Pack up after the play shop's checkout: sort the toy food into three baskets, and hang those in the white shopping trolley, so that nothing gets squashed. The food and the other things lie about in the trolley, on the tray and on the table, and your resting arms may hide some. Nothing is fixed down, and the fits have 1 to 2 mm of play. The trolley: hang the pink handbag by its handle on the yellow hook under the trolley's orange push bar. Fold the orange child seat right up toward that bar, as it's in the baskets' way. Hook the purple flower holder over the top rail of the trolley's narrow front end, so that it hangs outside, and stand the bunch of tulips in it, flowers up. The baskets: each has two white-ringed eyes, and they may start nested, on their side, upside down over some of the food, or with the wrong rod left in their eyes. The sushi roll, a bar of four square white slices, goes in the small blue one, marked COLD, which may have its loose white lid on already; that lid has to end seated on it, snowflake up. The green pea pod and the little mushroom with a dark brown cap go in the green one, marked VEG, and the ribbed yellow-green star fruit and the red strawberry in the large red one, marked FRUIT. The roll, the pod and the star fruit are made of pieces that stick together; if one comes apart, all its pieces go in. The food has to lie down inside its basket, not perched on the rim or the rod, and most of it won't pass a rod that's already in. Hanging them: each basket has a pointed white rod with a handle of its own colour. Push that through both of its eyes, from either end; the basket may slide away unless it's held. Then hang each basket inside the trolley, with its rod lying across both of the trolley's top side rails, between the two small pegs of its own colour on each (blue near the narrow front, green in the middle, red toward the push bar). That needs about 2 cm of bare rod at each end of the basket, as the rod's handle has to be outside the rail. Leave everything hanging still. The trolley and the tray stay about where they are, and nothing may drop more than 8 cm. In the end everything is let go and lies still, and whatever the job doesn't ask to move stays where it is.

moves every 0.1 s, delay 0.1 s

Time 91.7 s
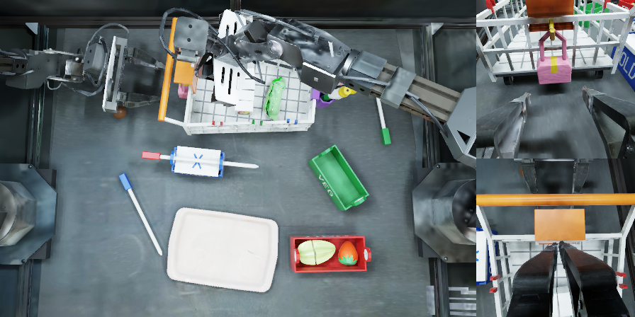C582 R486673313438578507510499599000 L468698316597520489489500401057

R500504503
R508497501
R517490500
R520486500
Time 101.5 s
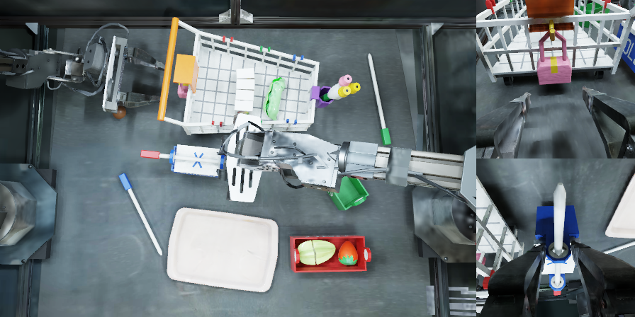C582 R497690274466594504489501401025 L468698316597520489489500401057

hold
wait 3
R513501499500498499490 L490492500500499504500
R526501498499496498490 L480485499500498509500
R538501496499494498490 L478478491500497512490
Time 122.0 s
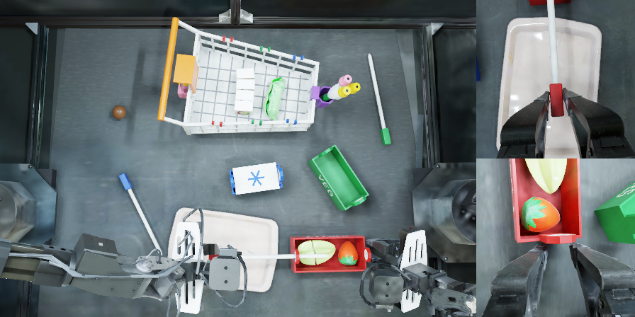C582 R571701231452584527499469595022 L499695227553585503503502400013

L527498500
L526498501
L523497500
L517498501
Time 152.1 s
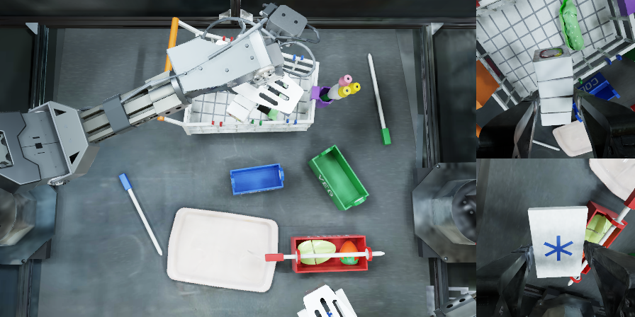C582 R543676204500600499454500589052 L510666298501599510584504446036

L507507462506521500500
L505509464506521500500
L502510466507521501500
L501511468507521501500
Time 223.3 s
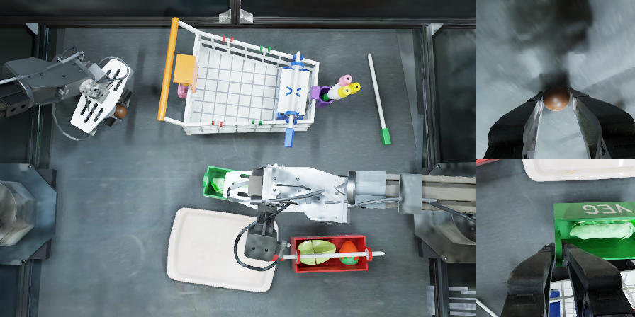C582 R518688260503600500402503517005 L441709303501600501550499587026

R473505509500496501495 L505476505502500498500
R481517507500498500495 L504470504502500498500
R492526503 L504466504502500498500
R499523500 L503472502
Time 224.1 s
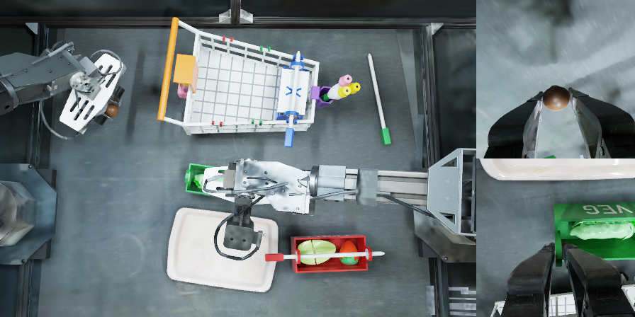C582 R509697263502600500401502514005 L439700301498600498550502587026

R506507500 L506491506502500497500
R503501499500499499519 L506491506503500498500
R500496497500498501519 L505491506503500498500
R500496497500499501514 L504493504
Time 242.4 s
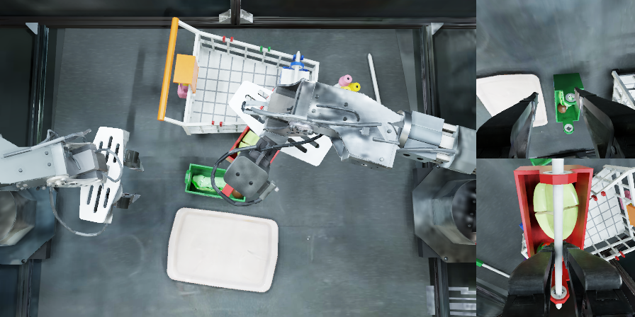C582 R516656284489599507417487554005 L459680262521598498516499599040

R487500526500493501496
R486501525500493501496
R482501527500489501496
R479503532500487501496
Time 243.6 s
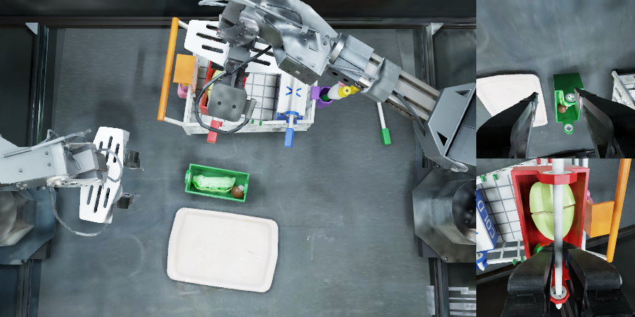C582 R500660310482598503404482520005 L459680262521598498516499599040

R495506507500496502496
R496505506500496501496
R497506503
R499507501
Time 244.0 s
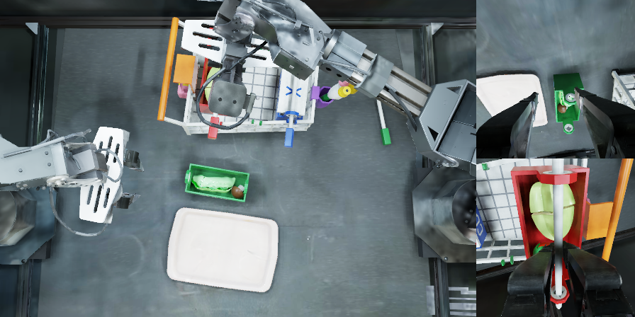C582 R498663313480598502403480513005 L459680262521598498516499599040

R499507499
R501508498
R502506498
R502504498
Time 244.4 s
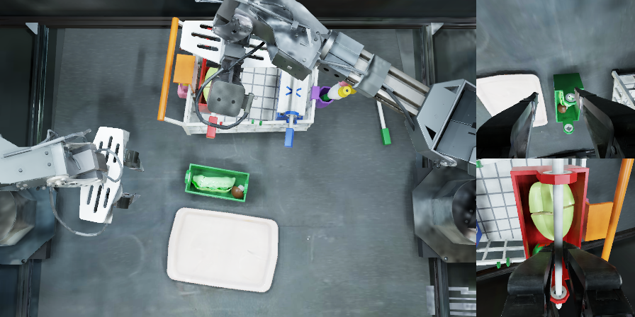C582 R497664313479598503403479513005 L459680262521598498516499599040

R502503498
R502503498
R502503498
R502502498
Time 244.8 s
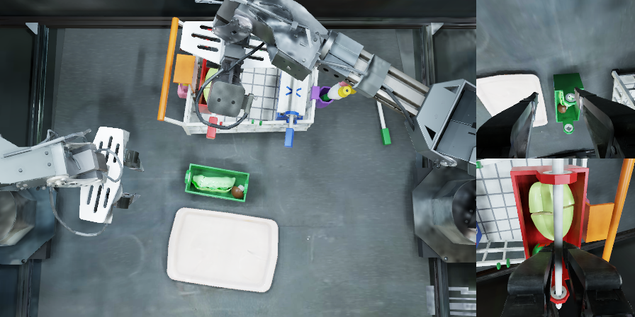C582 R497665313480598502403479513005 L459680262521598498516499599040

R502501499
hold
R501498500
R500497500
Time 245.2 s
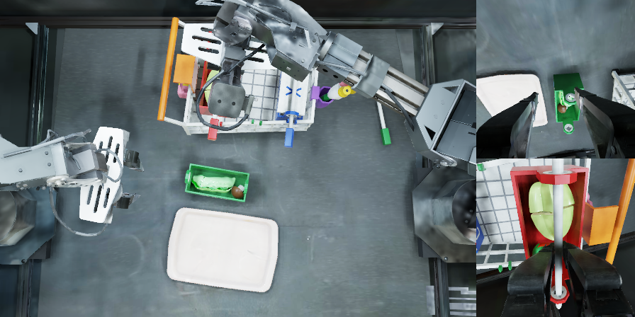C582 R497666313481598501403481513005 L459680262521598498516499599040

R500497500
R500497500
R500497500
R500497500
R500497500
R499506500
R498515499500499499496
R498518498501499500496
R499517498
R499525498
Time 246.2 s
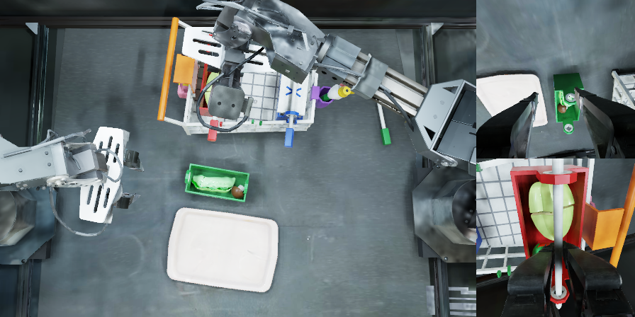C582 R497670313480598502403480513005 L459680262521598498516499599040

R499532497499499499496
R499529498
R499525497
R499524497
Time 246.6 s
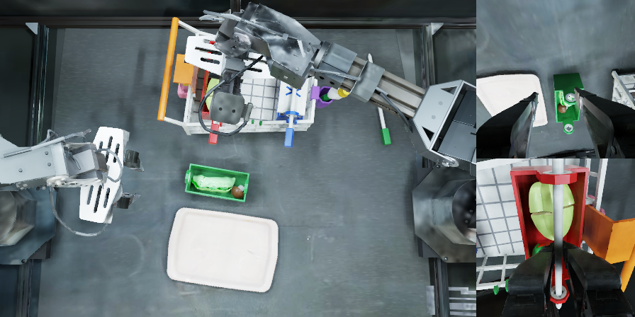C582 R497677313479598502403479513005 L459680262521598498516499599040

R499524498
R500524497
R501524497
R500522497
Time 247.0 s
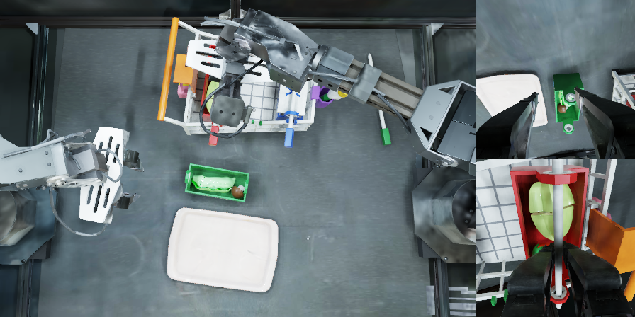C582 R497681313479598502403479513005 L459680262521598498516499599040

R500520497
R500518497
R500516497
R501509499500499499520
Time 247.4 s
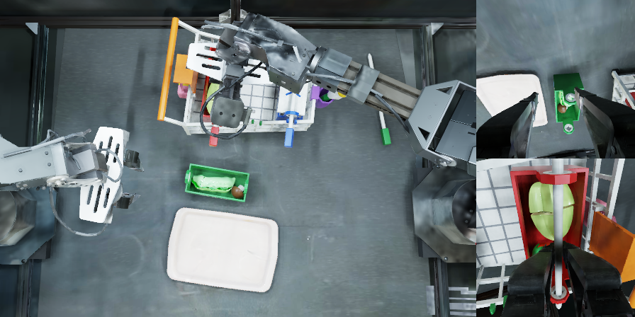C582 R497683313479598502403479513005 L459680262521598498516499599040

R502504501500500500520
R502504500500500499514
R501502500
R503487500
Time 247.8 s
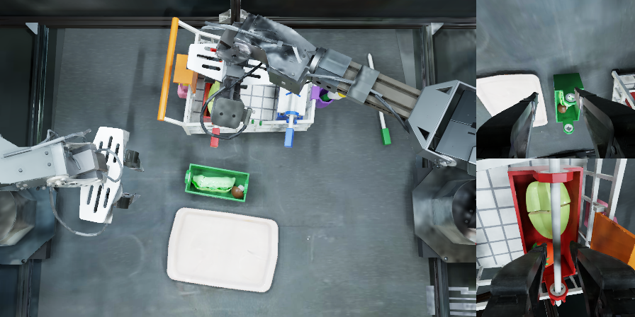C582 R497684313479598502403479513023 L459680262521598498516499599040

R505471500500499500500
R518462499500499500500
R530462498499499498500
R537472496498498497500
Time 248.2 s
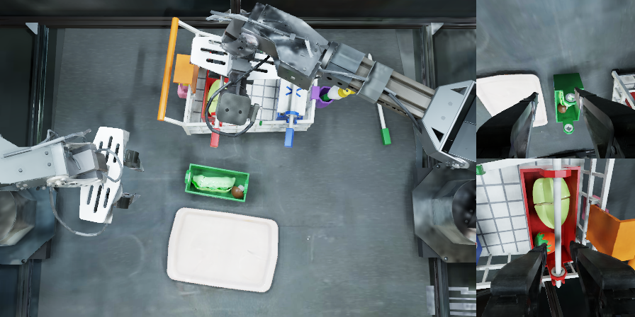C582 R500674312479598502403479512023 L459680262521598498516499599040

R540483496497497496500
R540488495497497497500
R530493496497498497500
R529495496497498497500
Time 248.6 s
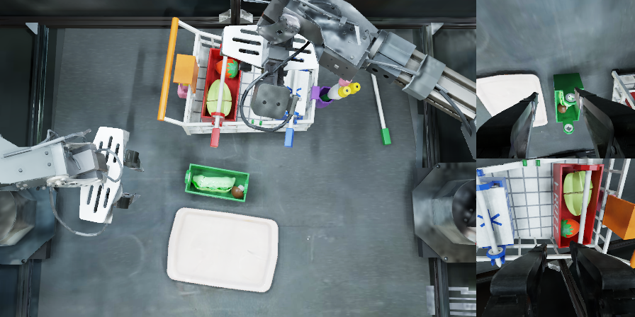C582 R513664312481598499402481509023 L459680262521598498516499599040

R533495494496498496500
R538492495496498496500
R530496497497499497500
R531498496497498497500
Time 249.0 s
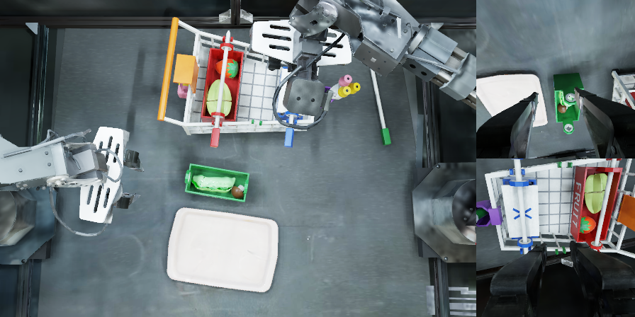C582 R525659310483598496402483508023 L459680262521598498516499599040

R534500495496497496500
R540499494496497496500
R531502496497498496500
R531504496496498496500
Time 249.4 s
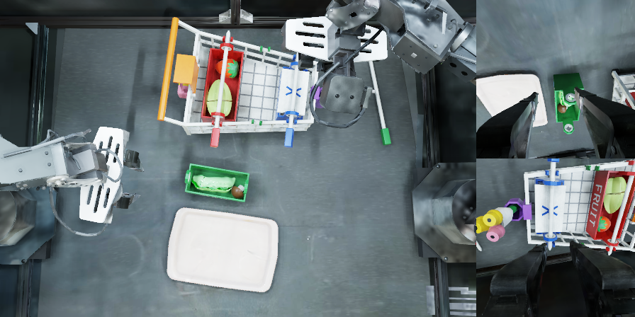C582 R536656309484599494401485505023 L459680262521598498516499599040

R535505495496498496500
R541505494495498495500
R531506497496499496500
R531508496496498496506
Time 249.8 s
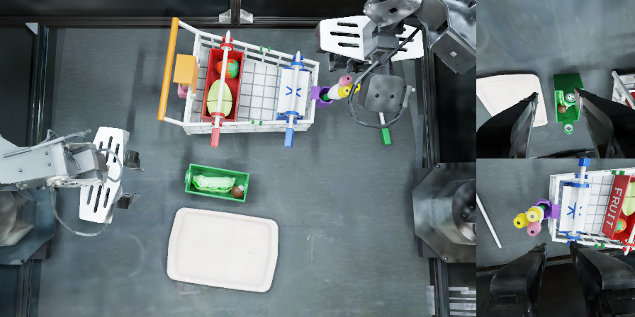C582 R548654308487599491401487503023 L459680262521598498516499599040

R535509495495497495506
R541509495495497495500
R532510496495499496500
R532511496495499495500
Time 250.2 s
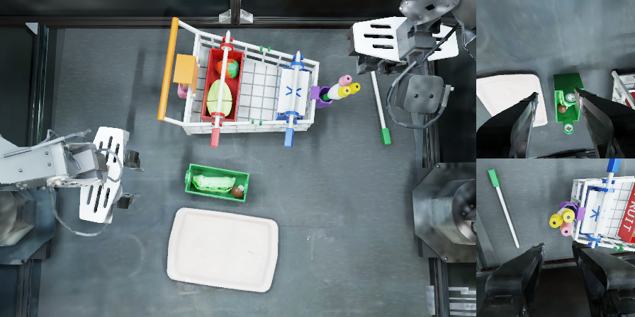C582 R560653306489599489401489500028 L459680262521598498516499599040

R535512495495498495500
R541513495495497495500
R533512497495498495500
R530520495494498495500
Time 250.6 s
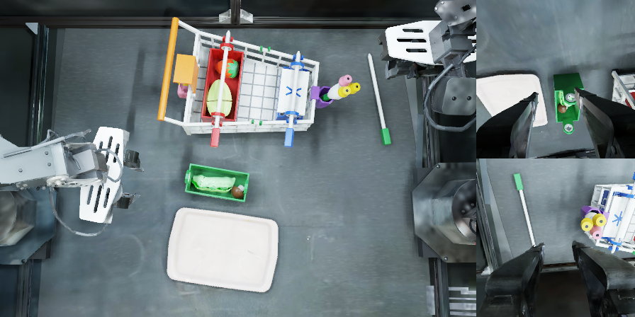C582 R572653305491599486400491498028 L459680262521598498516499599040

R530529493494497494500
R532533492494497494500
R524540492493497494500
R516545491493497495500
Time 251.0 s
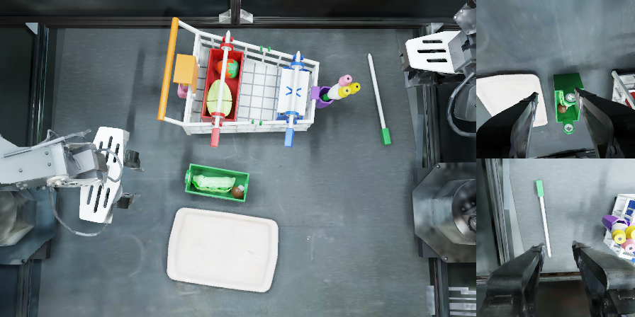C582 R582660302495598483400494495028 L459680262521598498516499599040

R510549490493496495500
R508541492493497495500
R505542491493497495500
R503546491493497495500
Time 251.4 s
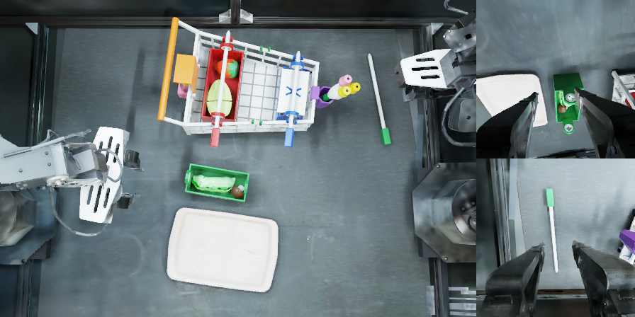C582 R585671300498598480400496492028 L459680262521598498516499599040

R501551489493496494500
R500542490494496495500
R500538489494496496500
R502536488494497496500
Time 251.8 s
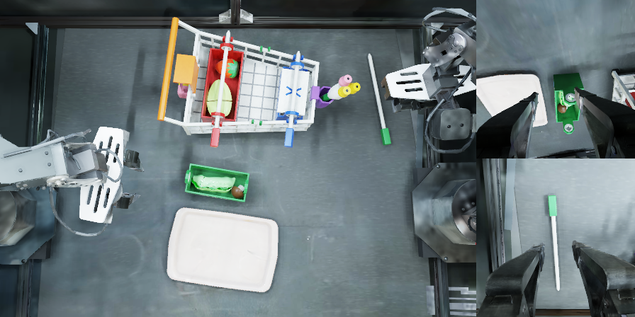C582 R585683298501597477401498490028 L459680262521598498516499599040

R502535488495497496500
R502531489495497497500
R502527489495497497500
R502521491495498497500
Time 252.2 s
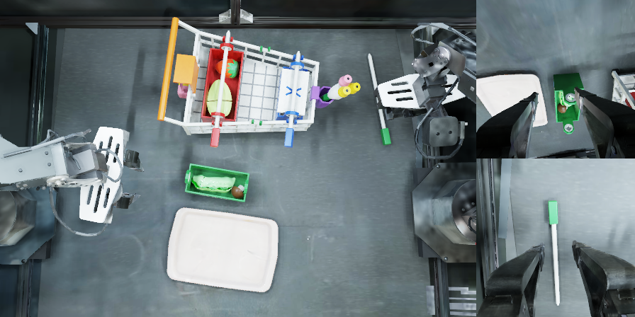C582 R585691296502597476401499489028 L459680262521598498516499599040

R503519490495498497500
R503519490495498497500
R503519490496498497500
R503519490496498497500
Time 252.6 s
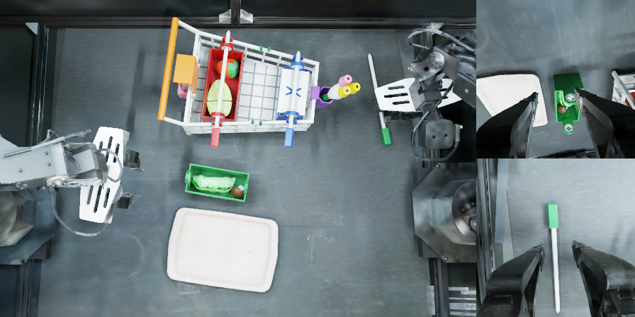C582 R585694296502597476401499488028 L459680262521598498516499599040

R504519490496498497500
R504518490495498497500
R503514491495498497500
R503512492496499497500
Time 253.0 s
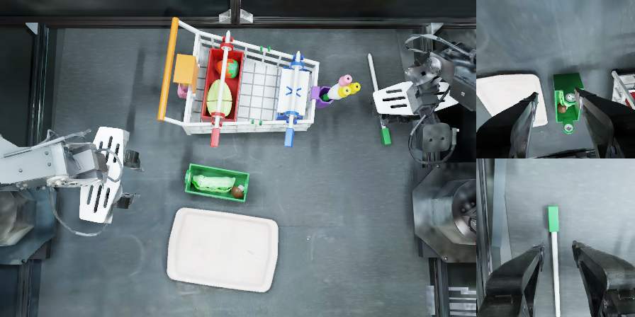C582 R585697295501597476401499488028 L459680262521598498516499599040

R504511491496499497500
R504510491495498497500
R504510492495498497500
R503510492495499497500
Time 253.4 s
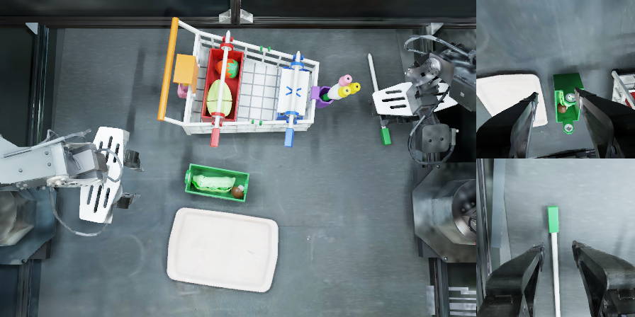C582 R585697295501597476401498488028 L459680262521598498516499599040

R502507494497499497500
R502505495498499498500
R502503497
R501501499
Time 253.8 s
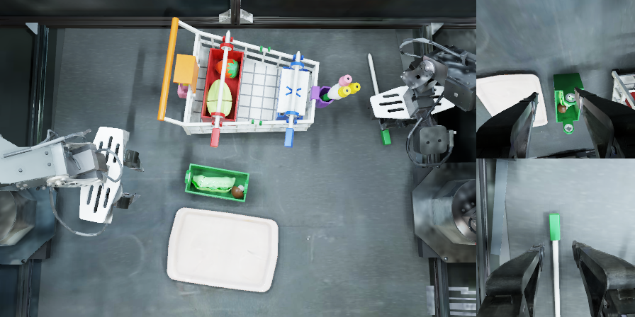C582 R586700293504596473401500487028 L459680262521598498516499599040

hold
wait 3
R500510498
R501519496
R501523495
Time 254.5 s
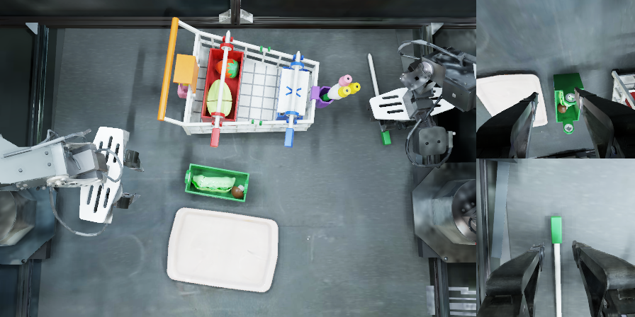C582 R586702293505596472401501487028 L459680262521598498516499599040

R501523494
R500518494
R500514496
R500509497
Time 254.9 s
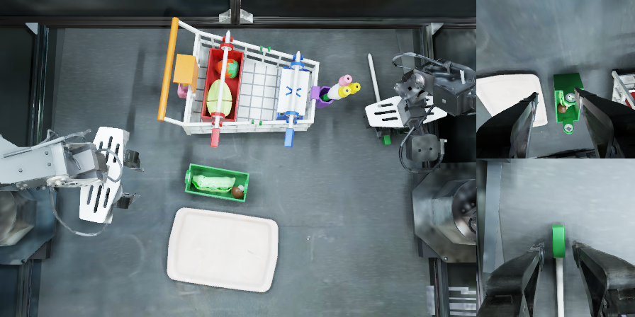C582 R586709291505596473401502488028 L459680262521598498516499599040

R500506498
R499504498
R499503498
R499503498500499500472
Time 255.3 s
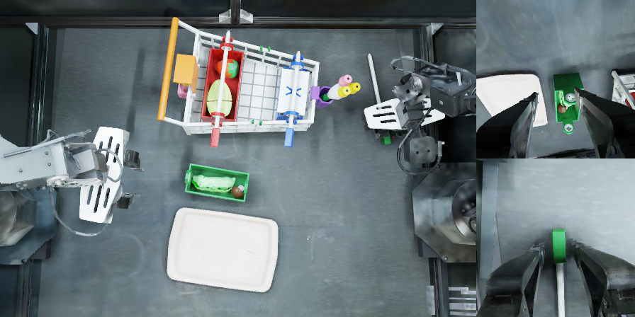C582 R587710290505596473401502488028 L459680262521598498516499599040

R499503498500499500472
R501501499500498500485
R502501499500499500488
R502501498500499500488
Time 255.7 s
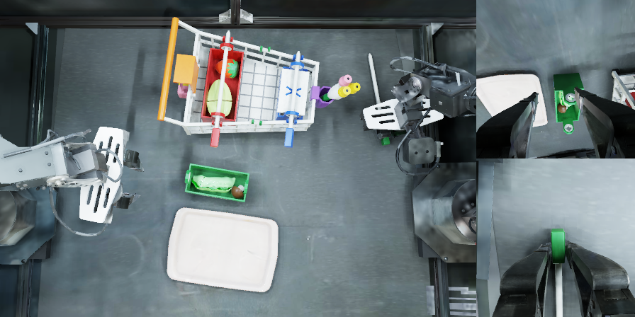C582 R586710290504596473401501488013 L459680262521598498516499599040

R502502499500499500488
R501488501
R501475503501499500490
R501470502
R499472502501500501490
R498482503
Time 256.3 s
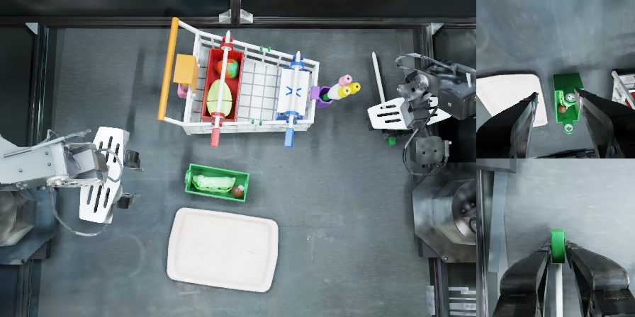C582 R587704289505596472401502487013 L459680262521598498516499599040

R498490504
R498495505
R498496505
R497496505
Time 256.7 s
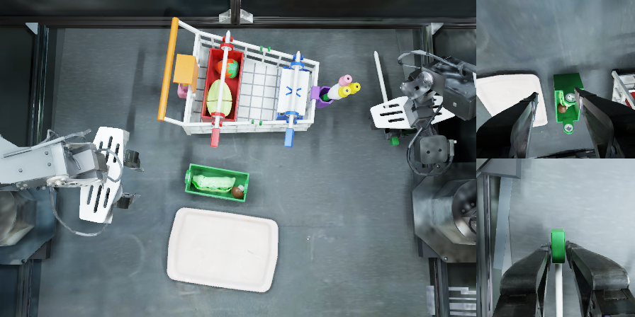C582 R587702289506596471401502486013 L459680262521598498516499599040

R498496506
R498497505
R499499502
hold
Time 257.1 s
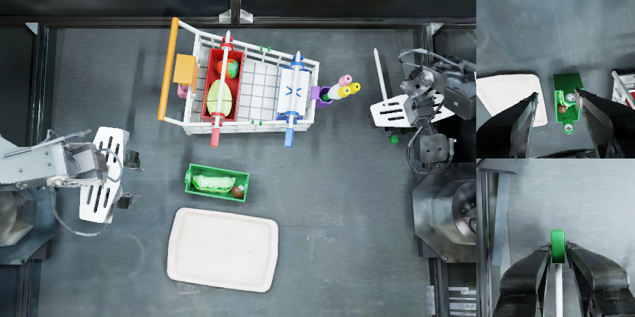C582 R586701290505596472401501486013 L459680262521598498516499599040

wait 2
R496499487500499500490 L506504504499500497492
R492498472500498499490 L511509507498500494492
R493499472 L509509507498499495495
R492499467499496499490 L510510508498499494490
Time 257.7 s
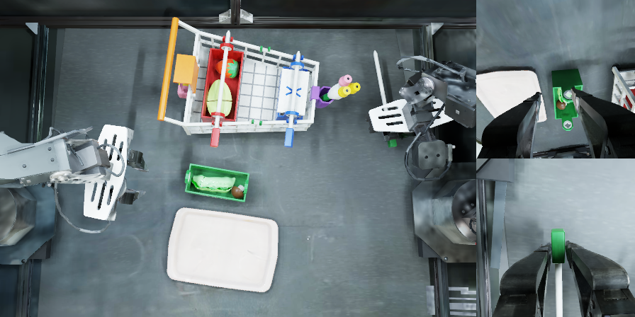C582 R584700286505596474401501486013 L462681263525597496516500599032

R491498463499496499490 L514512508498500492490
R489497456499495499490 L516514510498499490494
R493498466499496499490 L512510508498499492500
R495498466499496499490 L509510505498499492500
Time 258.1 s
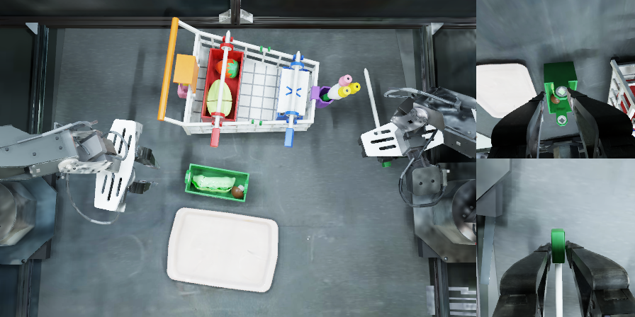C582 R580698275506597476402501482013 L467684266535594494517500599022

R494498463500496499490 L510512503498499491500
R492498456500494499490 L512514503498499490500
R496500468500495499490 L507511502499498494500
R500501468501491498490 L505510502499498497500
